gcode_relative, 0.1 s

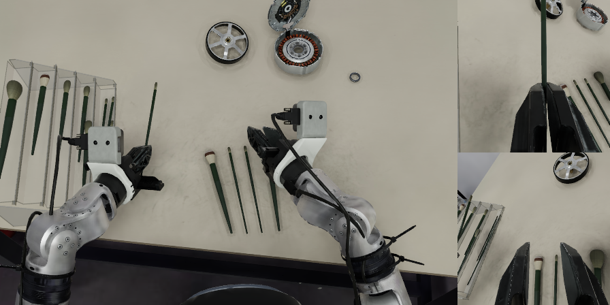R 386 -55 128, 85 41 -33, 21 -84 -50, 27. L 373 128 116, 79 -39 -48, -27 -92 30, 3. Camera 0 4 849, 44 -1 -90, -7 -100 -2

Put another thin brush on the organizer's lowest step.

T1 G91 G1 X-1.1 Y-2.4 Z-7.1 A-2.9 B1.5 C-1.2 S27.7
T2 G91 G1 X0.9 Y7.1 Z-5.6 A3.5 B1.0 C1.7 S0.0
